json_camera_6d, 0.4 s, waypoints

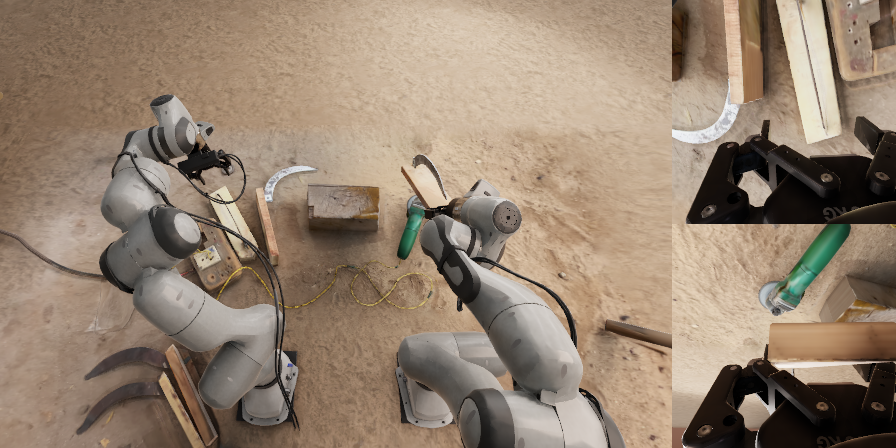R 325 -47 1071, -11 -10 99, -98 20 -9, 82. L -429 -163 1256, 17 54 82, -94 35 -4, 88. Camera 1220, -2 -49 -87
{"right": {"position": [0.325, -0.047, 1.071], "rotation": [0.185, 0.976, 0.116, -0.977, 0.196, -0.085], "gripper": 0.082}, "left": {"position": [-0.429, -0.163, 1.256], "rotation": [0.309, 0.763, -0.567, -0.936, 0.350, -0.039], "gripper": 0.088}}

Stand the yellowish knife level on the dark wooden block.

{"right": {"position": [0.475, -0.022, 1.074], "rotation": [0.171, 0.974, 0.147, -0.979, 0.184, -0.082], "gripper": 0.041}, "left": {"position": [-0.472, -0.176, 1.311], "rotation": [0.473, 0.609, -0.637, -0.868, 0.447, -0.217], "gripper": 0.088}}
